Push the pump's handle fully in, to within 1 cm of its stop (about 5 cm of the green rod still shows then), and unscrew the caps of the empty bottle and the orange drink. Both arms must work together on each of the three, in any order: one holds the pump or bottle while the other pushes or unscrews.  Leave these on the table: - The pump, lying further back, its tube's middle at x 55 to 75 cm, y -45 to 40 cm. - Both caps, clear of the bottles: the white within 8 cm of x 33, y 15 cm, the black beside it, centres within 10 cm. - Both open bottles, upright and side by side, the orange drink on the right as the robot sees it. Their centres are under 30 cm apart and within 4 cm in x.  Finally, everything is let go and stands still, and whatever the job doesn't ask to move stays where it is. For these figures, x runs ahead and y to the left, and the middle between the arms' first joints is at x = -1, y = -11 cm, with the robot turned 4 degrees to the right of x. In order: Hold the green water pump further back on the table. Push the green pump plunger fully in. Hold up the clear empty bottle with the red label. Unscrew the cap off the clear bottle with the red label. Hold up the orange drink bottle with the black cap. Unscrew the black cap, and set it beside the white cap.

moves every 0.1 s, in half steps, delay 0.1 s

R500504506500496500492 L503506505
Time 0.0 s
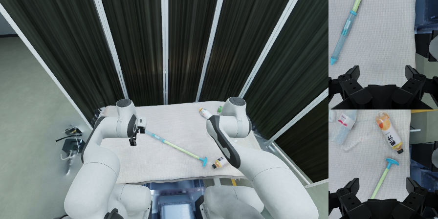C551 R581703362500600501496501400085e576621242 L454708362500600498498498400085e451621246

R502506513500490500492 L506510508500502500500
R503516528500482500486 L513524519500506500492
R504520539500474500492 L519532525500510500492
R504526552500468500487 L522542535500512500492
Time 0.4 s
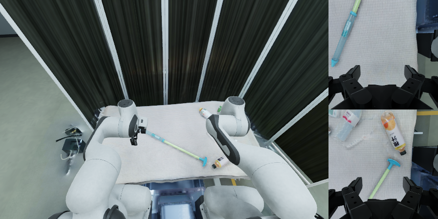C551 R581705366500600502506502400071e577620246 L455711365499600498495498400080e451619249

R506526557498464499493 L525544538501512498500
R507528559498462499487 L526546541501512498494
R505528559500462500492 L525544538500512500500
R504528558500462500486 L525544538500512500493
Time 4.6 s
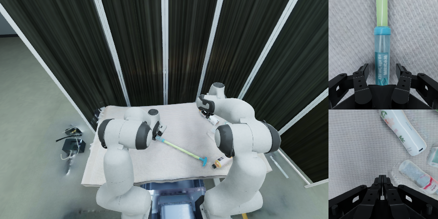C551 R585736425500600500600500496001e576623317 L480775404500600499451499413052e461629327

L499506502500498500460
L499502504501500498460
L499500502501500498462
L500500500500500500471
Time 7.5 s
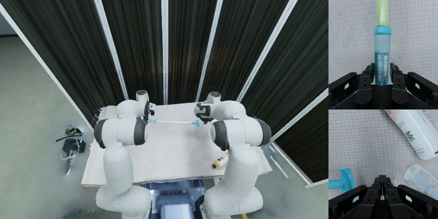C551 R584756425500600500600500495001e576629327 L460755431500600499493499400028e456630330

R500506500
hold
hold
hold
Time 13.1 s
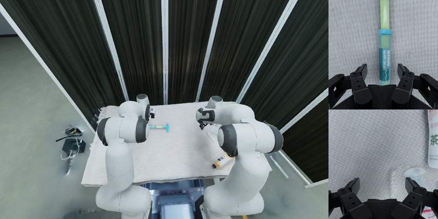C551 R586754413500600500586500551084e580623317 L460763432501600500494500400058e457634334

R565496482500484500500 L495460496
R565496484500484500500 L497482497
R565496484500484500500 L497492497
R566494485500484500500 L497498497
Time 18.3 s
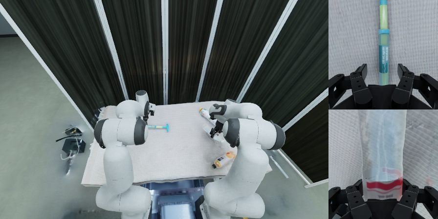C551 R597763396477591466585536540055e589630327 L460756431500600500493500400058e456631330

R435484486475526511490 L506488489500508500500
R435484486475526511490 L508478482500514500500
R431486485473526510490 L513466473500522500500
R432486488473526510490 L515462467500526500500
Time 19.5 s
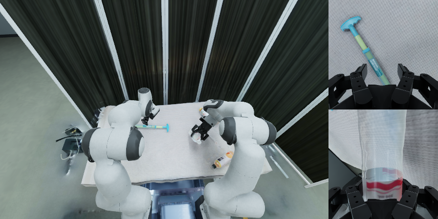C551 R553754386433555450574556462055e587635333 L469736416500600500445500417057e456619310

R435484486476526509490 L519458462500530500500
R433486486476526509490 L519460462500530500500
R432484483475524511490 L515460461498530499500
R432484483475526511490 L517460462499530497500
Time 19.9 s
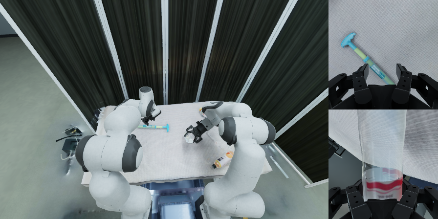C551 R539751383420540456560552439055e587635333 L472727408499600500427499432053e456616300

R433482486475526511490 L519458462501528498500
R433484486476526509490 L519460462501528498500
R433484486476526509490 L519460462500530500500
R434486484476526509490 L519460464499530497500
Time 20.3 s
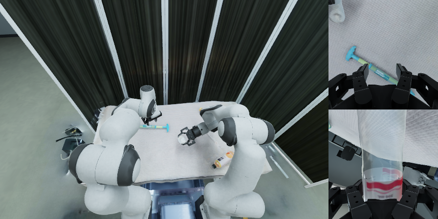C551 R525748380410526466542543420055e585634332 L476718401499600500414500449053e455614290

R432486483476526509490 L519462462499530497500
R431488485476526509490 L518464460501528498500
R431488485476526509490 L522474455500526500500
R433488486476526509490 L526484450500526500500
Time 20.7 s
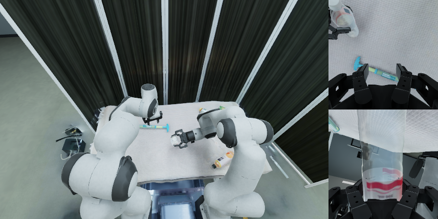C551 R510745377403514481523529407055e583633331 L480710394500600500405500469053e454613281

R433490486476526509490 L531500445499522497500
R436492485478526509490 L531508445501518498500
R460496488485516506490 L519508464500512500500
R471498492489512502490 L516506472501510498500
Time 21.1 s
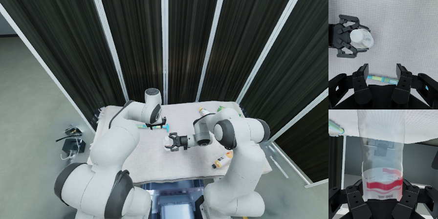C551 R497744374400505497504514401055e579632330 L486710383500600500401500484053e453613273

R473496499488512504490 L514508471501510498500
R467498491488512504490 L519510464501510498500
R472502490490508503490 L516506472500506500500
R482502498493508502490 L511504480500506500500
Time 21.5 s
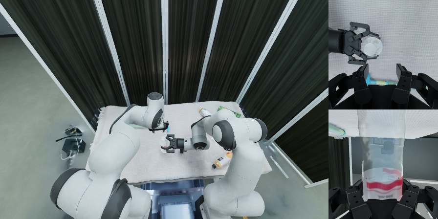C551 R491743373400502505495505400055e578632330 L489711378500600500400500491053e452614269

R486504497495506503490 L508504484
R487504494496504501490 L508504484501504498500
R488502498496504501490 L507504485
R488502498496504501490 L509504486501504498500
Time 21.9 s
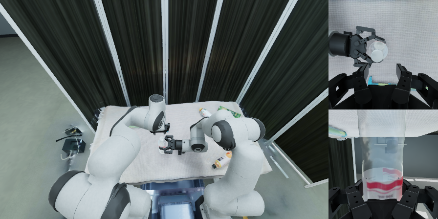C551 R488744373400501509491502400055e577632331 L491712375500600500400500494053e451614267

R491502495 L506502489
R495504496 L504502489501504498500
R498504499499502502490 L503502491
R498504499 L504502493
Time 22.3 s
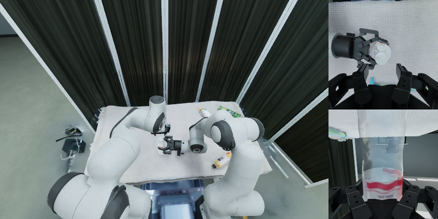C551 R487744373401501511489500401055e576632331 L492713373500600500400500496053e451614266

L503500497
hold
hold
hold
hold
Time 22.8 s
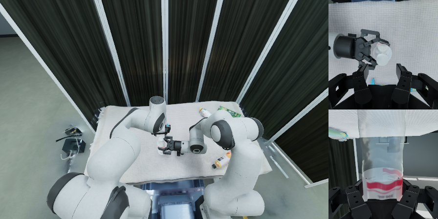C551 R487745373401500511489500401055e576633332 L492713373500600500400500496053e451614265

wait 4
R500504500 L501512498
R500508500 L501524498
R500516500 L503544497499500502496
R499520502 L504552499
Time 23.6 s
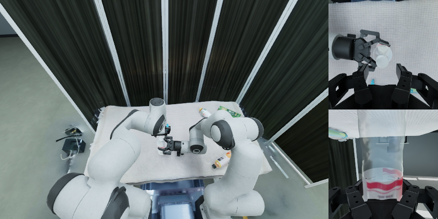C551 R487745372401500511489499401055e576633332 L492716372500600500400500497052e451614266

R501516503 L504550501
R499508502 L501542503
L499528502500500500460
L501520503500500500460
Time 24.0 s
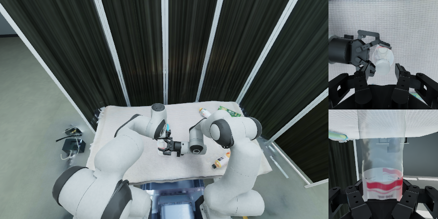C551 R487748373401500511489499401055e577635334 L493725371500600500400500497047e452614270

L501510503500500500460
L501504503500500500465
L502502501500500500472
L502502501500500500472
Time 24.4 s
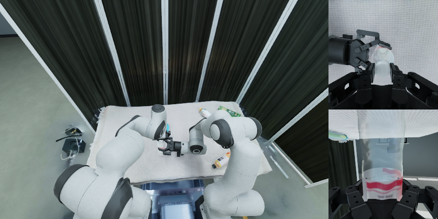C551 R487748373401500511489500401054e577635334 L493727372500600500400500497028e453614271

L502502501500500500472
hold
L502500501500452500490
L502500501500404500490
L502500501499392502490
L500500500499392502490
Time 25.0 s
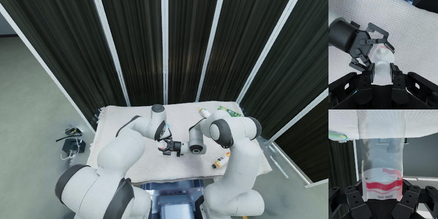C551 R487748373401500511489500401054e576635334 L493727372500600500412500452028e454614271

L500500500499390502490
L501500498500390500490
L501500498502390501490
L499500497501390503490
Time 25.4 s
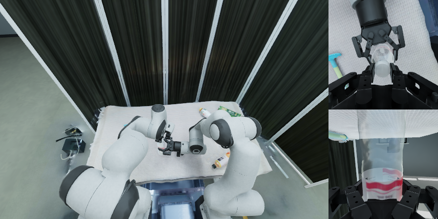C551 R487748373401500511489500401054e576635334 L493727372501600500476500403028e458614269

L499504497499390502490
L499508497498388499490
L499510497500388500490
L497510497499390502490
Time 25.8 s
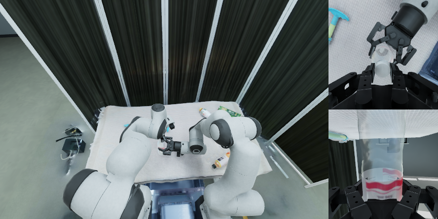C551 R487748373401500511489500401053e576635334 L493726372501600500547500412028e461615267

L497500497499436502490
L497492497499484502490
L499492497
L498486499
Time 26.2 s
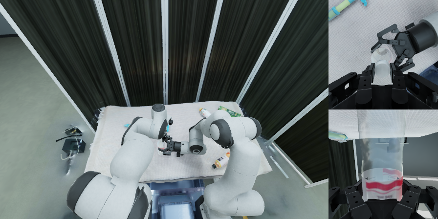C551 R487748372401500511489500401053e576635334 L493725372500600500583500444028e464615266

R504504501 L500484500
R502504501 L498480499
L498482499
L496484499
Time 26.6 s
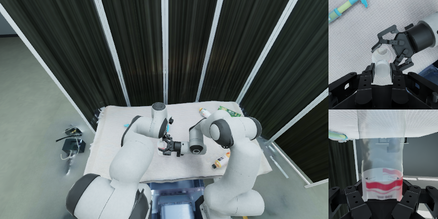C551 R487748372401500511489500401053e576635334 L493723372500600500583500444028e464616264

L496484499
L498490499
L497496497
L497500497
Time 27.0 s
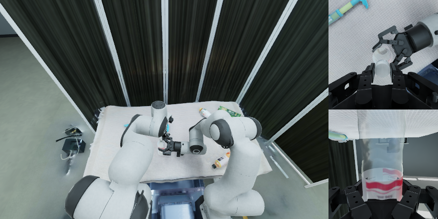C551 R487748372401500511489500401053e576635334 L493720372500600500583500444028e464616263

hold
hold
hold
hold
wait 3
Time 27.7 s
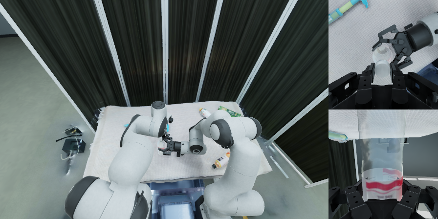C551 R487748372401500511489500401053e576635334 L493720372500600500583500444028e464616263

hold
R500500500500500500531 L498494499
R500500500500500500531 L496488499500502500490
R500500500500500500531 L484488499500508500490
R500500500500500500524 L473492499498512499490
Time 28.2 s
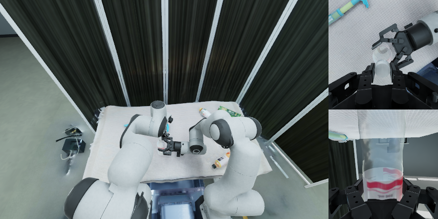C551 R487748372401500511489500401066e576635334 L492719371500600500582500443028e464616262

R500500500500500500515 L456508498500516500490
R500498500500500500506 L447518495500520500490
R508498501 L445536494502522501490
R515498499 L447544495502520501490
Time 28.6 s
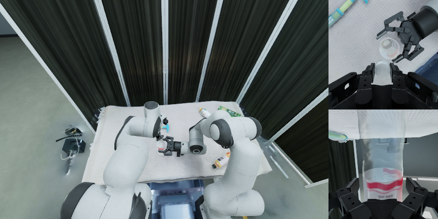C551 R487748373401500511489500401085e577635334 L483721370500600499574500432028e463616260

R533494496 L452550498502520501490
R547490493 L452552498500520500490
R562488491499498497500 L453552501500518500490
R569490490499498496500 L454554499500518500490
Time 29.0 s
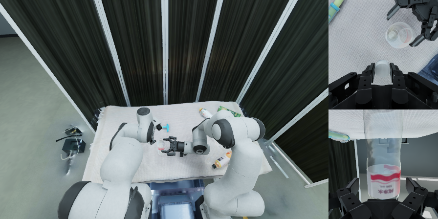C551 R494747372401501511489500401085e579634332 L472731369500600500563500422028e461615263

R570492488501496490500 L454554499500520500490
R568494485503494484500 L452554498500520500490
R569498483504492476500 L452552498502518501490
R569498483505490472500 L452552498501518503490
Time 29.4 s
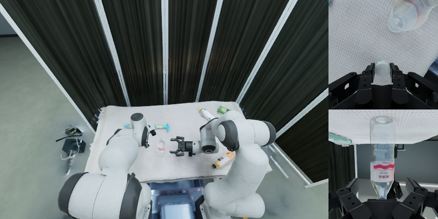C551 R509747370401510508492503400085e582628325 L462742368501600500551499414028e459614270

R568500481505490472500 L454552499499520502490
R567502483505490472500 L453554501500520500490
R569504483504490470500 L451554500500518500490
R570502481504490470500 L453554497502518501490
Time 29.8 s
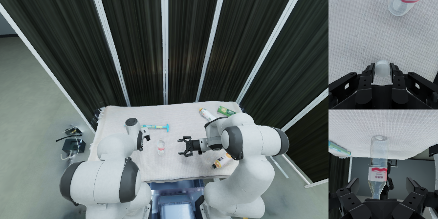C551 R523748367405531502501509400085e581621313 L452753367500600499538499407028e456613280

R569502483506490470500 L454552499500518500490
R570504481506492470500 L454554499500518500490
R570504481504492470500 L460554499500516500490
R570502481504490470500 L466552501502514501490
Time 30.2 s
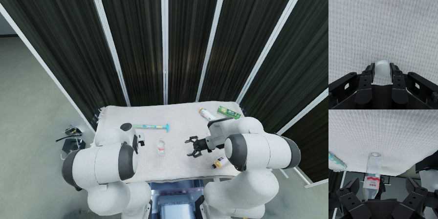C551 R538749364414551497510512401085e580617301 L443764366500600499525499403028e452614293

R570502481506490470500 L478546501500510500490
R572504482506492470500 L486540504500506500490
R570504479506492470500 L496532505
R570502481504490470500 L499526504
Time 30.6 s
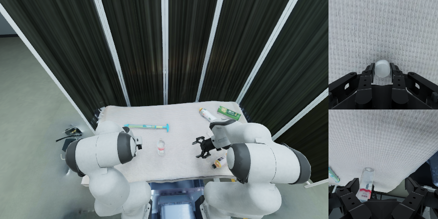C551 R551749361426567495519514403085e578614292 L439772366501600499519499402028e448617303

R571502484504490470500 L499516502499500502524
R571504484506492468500 L499510504499500502524
R572504482506492468500 L501506504500500500524
R570504479504492470500 L501504503500500500516
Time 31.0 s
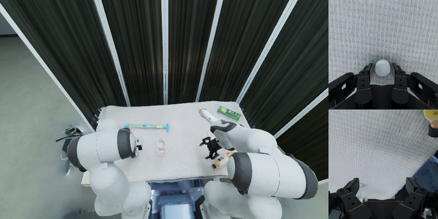C551 R568750358446584494530513406085e576613282 L438776366500600499519499402041e447618307

R572502482504492470500 L501502503500500500507
R571504484506490468500 L501500503
R570504481506490468500 L502488501
R570504481506492468500 L502474501
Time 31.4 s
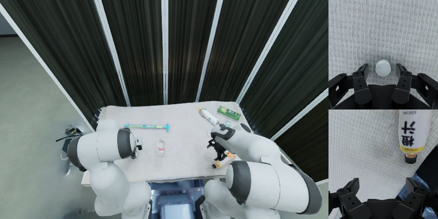C551 R583751355466594495540509409085e573613275 L438776366500600499519499402052e447618307

R569502483505492472500 L502456501
R558502484505494474500 L501454498
R544502488503496480500 L501464496
R535502491503496484500 L501474496
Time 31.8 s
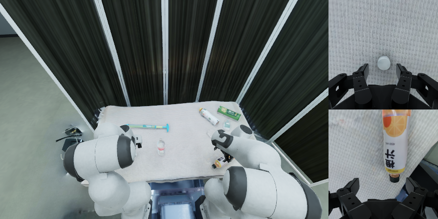C551 R594751352483598497546505411085e570614271 L438768367500600500519500402052e449615299

R530502493502498488500 L503480499
R527502494502498488500 L503482499
R522502493501498490500 L503484499
R517500493501498492500 L503486499
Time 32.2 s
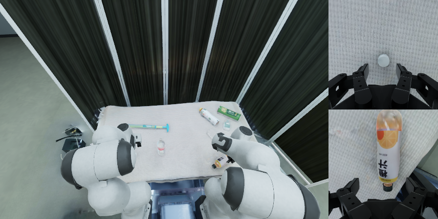C551 R601752351493600498549502413085e568614270 L438763367500600499519499402052e451614293

R510498495 L501492498
R511500498502500494500 L501494498
R514500496503500492500 L501496498
R517500493501500492500 L501492498
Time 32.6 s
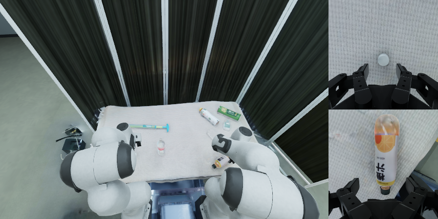C551 R603752350497600499550501414085e567614270 L438762367500600499519499402052e451614291

R511500493500500494500 L501494498
R507500498
hold
hold
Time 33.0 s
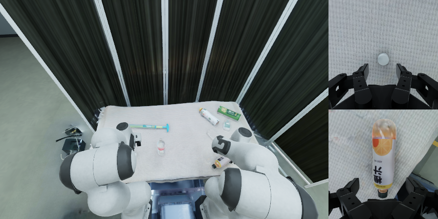C551 R605752350500600500551500414085e567614269 L438761366500600499519499402052e452614290

hold
hold
hold
hold
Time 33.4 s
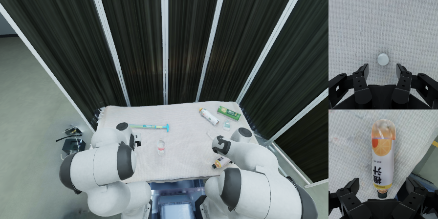C551 R605752350500600500550500414085e567614270 L438761366500600499519499402052e452614290

hold
R500514500
R500530500
R501554498500504500500
R502566501500506500500
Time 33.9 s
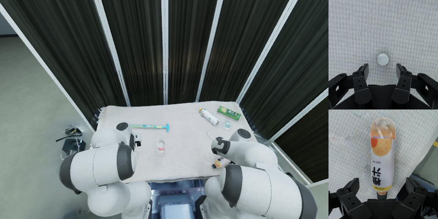C551 R605756349500600500550500413085e569614274 L438761366500600499519499402052e452614290

R502566501
R501558503
R501548503
R501544503
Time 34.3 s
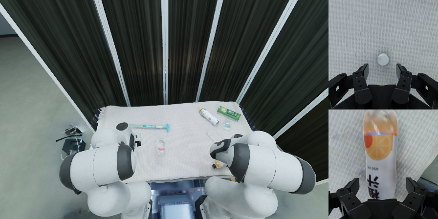C551 R605769349500600500548500412085e579614290 L438761366500600499519499402052e452614290

R501536503
R501528503
R501514503500502500460
R501506503500502500460
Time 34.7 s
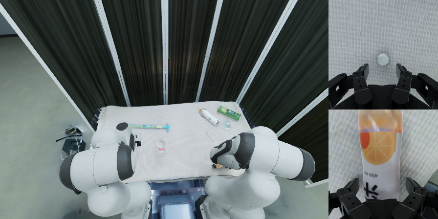C551 R605775349500600500548500412083e586616298 L438761366500600499519499402052e452614290

R502502501500500500460
R502502501500500500460
R502502501500500500460
R502502501500500500460
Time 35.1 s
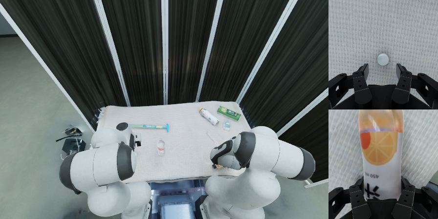C551 R605776349501600500548500412057e587616299 L438761366500600499519499402052e452614290

R502502501500500500460
R502502501500500500460
R500494500 L506494500500506500500
R498486499 L512488502502510501500
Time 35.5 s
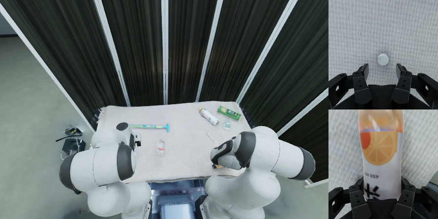C551 R605776349501600500548500412057e586616299 L439761366500600499518499402052e452614289

R486474504496500507490 L525474502500516500500
R474464508494500511490 L532466500500524500500
R456460517492500518490 L542456501500530500500
R448464516490500522490 L546452503500534500500
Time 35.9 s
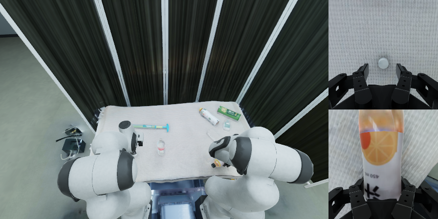C551 R602771350495600496547499412056e581615294 L444755367500600500503500400052e453613282

R437470517488502530490 L548450502498536499500
R436470521488502530490 L547448505498536499500
R434470520488500530490 L545448505500534500500
R434472520488500530490 L547450503500534500500
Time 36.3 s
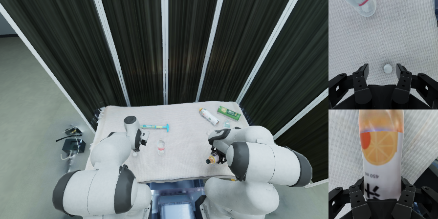C551 R589765353475596487546500411056e579614292 L454744368500600500475500403052e455614272

R434472520487502532490 L547450503500536500500
R435472522487502532490 L547450505498536499500
R433470522486500529490 L545450505500534500500
R432472521486500529490 L546450503499534502500
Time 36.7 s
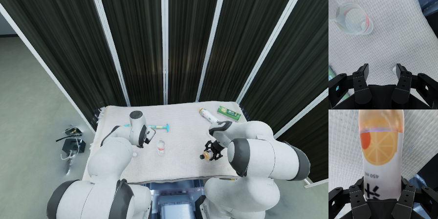C551 R575760356454586478545501411056e581615296 L465734369500600500449501414052e454615264

R432470519486502529490 L546450503499536502500
R432470519487502532490 L545450505497536501500
R432470519487500532490 L544454507500534500500
R432472521487500532490 L545456505500536500500
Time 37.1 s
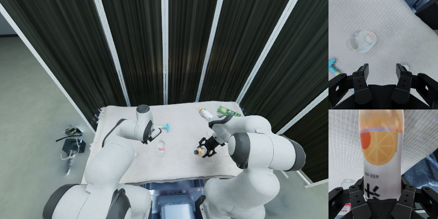C551 R561755359437571470544501410056e584617304 L475723369500600500428500431052e452615260

R432472521486502529490 L546464503500536500500
R432472521486502529490 L545468505499536502500
R430472521485500531490 L546476507499538502500
R430474521487500532490 L548478508499538502500
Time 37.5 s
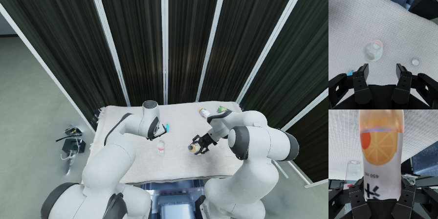C551 R547750363423553464542500409056e587622313 L485715370500600501411501455052e450616260

R432476521487502532490 L548480508499536502500
R432476521487502532490 L546478507499536502500
R430476521485502533490 L550486508499534502500
R430478521485502533490 L554492510499532502500
